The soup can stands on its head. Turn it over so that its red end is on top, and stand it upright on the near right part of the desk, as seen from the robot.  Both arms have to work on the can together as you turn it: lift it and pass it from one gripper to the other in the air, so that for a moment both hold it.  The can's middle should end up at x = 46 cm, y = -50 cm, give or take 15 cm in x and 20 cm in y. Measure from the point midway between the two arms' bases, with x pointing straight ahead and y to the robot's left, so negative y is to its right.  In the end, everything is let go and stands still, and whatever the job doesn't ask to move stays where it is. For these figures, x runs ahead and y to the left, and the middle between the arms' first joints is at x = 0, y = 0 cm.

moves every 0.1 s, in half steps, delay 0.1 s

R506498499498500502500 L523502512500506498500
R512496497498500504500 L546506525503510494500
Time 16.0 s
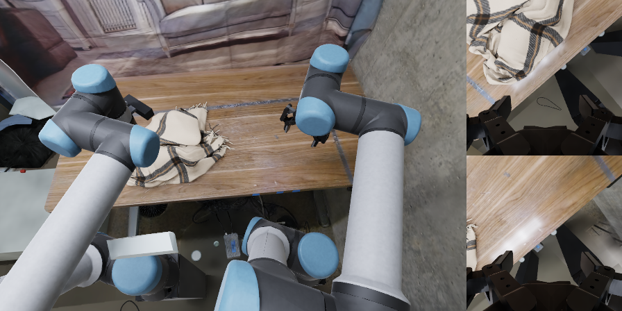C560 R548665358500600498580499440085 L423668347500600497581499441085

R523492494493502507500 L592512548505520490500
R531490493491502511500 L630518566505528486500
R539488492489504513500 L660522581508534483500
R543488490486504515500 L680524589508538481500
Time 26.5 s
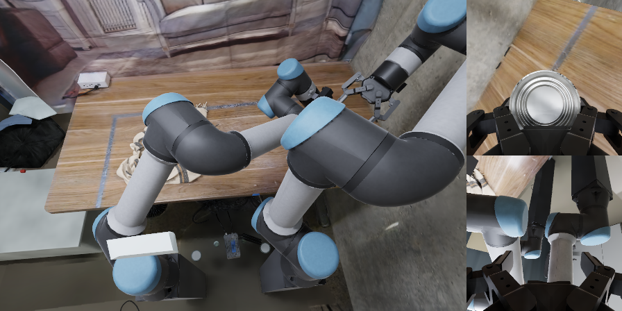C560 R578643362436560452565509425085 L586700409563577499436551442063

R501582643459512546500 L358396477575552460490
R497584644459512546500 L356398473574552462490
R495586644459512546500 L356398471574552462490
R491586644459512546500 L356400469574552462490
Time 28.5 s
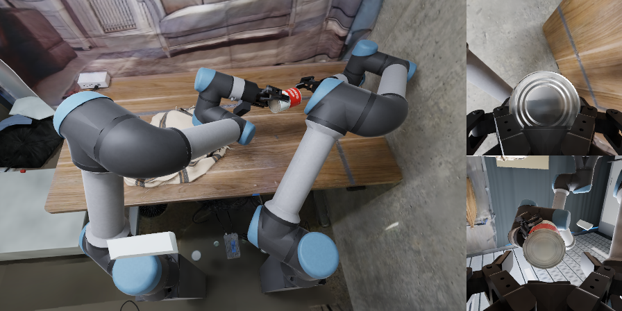C560 R559674411415482451550500413085 L541670400592540502462585536063

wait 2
R488496497
R479492494500498498500
R461490484
R448488476
R439486469
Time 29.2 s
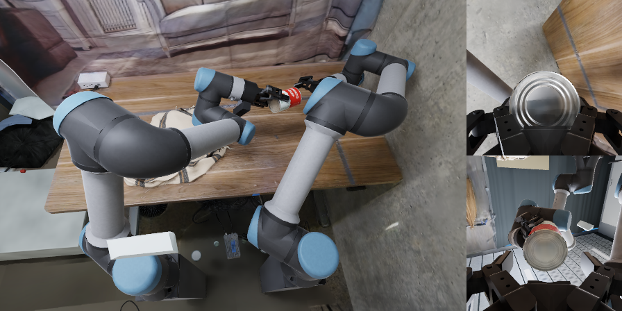C560 R557673410415482451550500413085 L541670400592540502462585536063

R433486465500500498500
R437488465
R443488468
R455492473
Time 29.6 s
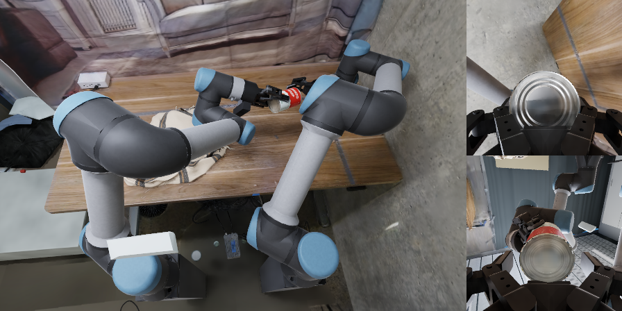C560 R549671407415483451550500413085 L541671400592540502462585536063

R464494478
R475496485
R483498490
R490498495500498500460
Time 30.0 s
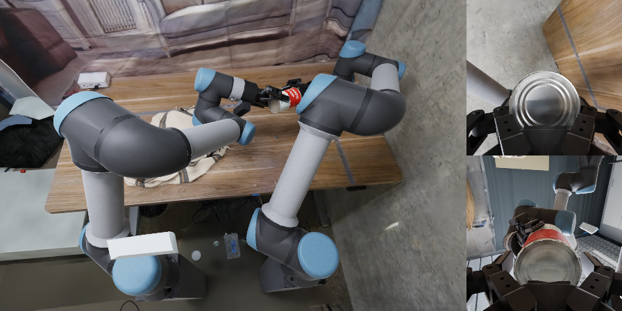C560 R545670404414483451550500413085 L541671400592540502462585536063

R494500497500498500460
R498500498500500500460
hold
R500500500500500500460
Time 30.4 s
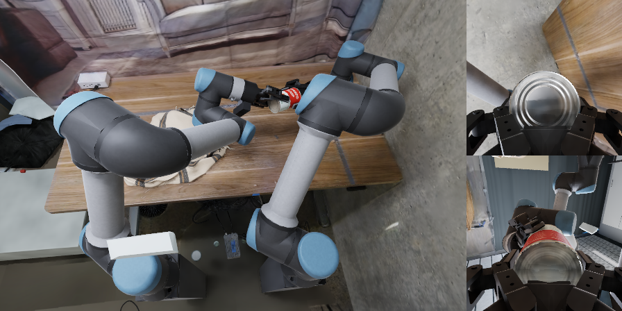C560 R544670403415483451550500413067 L541671400592540502462585536063

R500500500500500500460
R500500500500500500460
R500500500500500500460
hold
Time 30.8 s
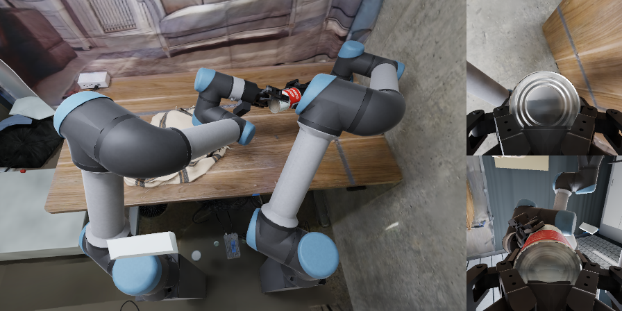C560 R544670403415483451550500413063 L541671400592540502462585536063

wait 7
L502498500500500500522
L500498500500500500522
R504500502 L498498500500500500522
R508502505 L496496500500500500522
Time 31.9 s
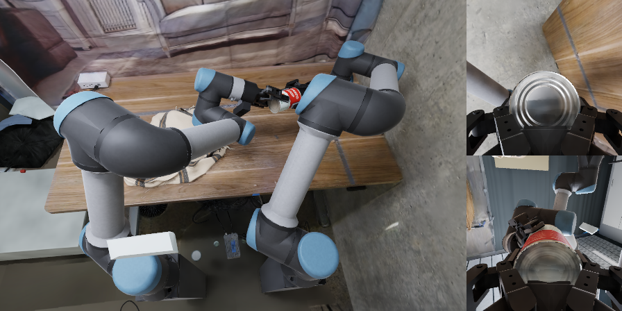C560 R544670403415483451550500413063 L541671400592540502462585535064

R527506513502500496490 L480490500500500500520
R544510521505500492490 L466482500500500500506
R568518525515500475490 L444472498
R585524529522500462490 L426466498
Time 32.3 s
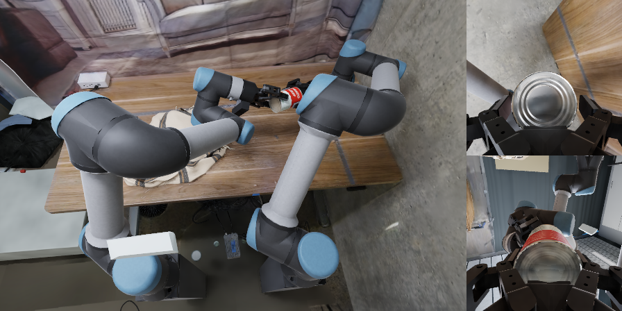C560 R546670404414485451550500413063 L539670400592540502462585535085

R604532525530500445490 L418462497
R619536520537500432490 L416462495
R628542511542500424490 L426468496
R635546502545502418490 L438474496
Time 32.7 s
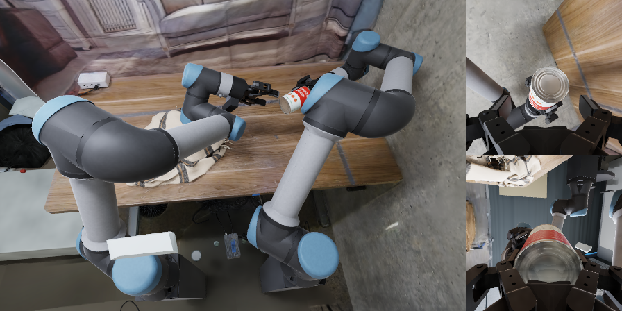C560 R556674407414508450551500414063 L530666400592540502462586535085

R636552492547502416490 L458482496
R634558484547502416490 L474488497
R629564475547502416490 L484492498
R626570469547502416490 L492496497
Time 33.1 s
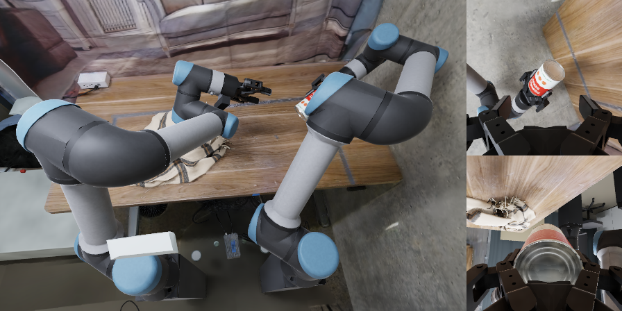C560 R572681406423546455551500414063 L525664400592540502462586535085

R618578464547502416490 L494496497
R613586461549502417490 L496498498
R605594461549502417490
R596600462549502417490
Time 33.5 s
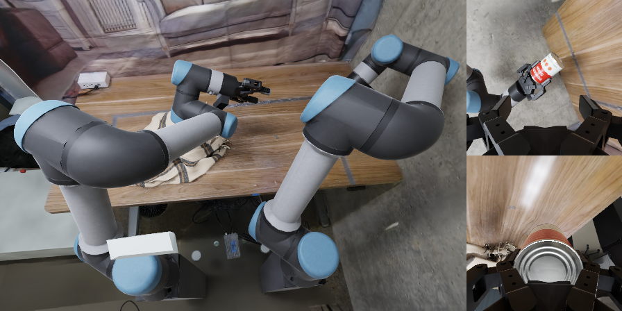C560 R586690402445577468551500414063 L524663399592540502462585535085

R586608463547504416490
R576614466547504416490
R563612470544504424490
R551608475539502432490
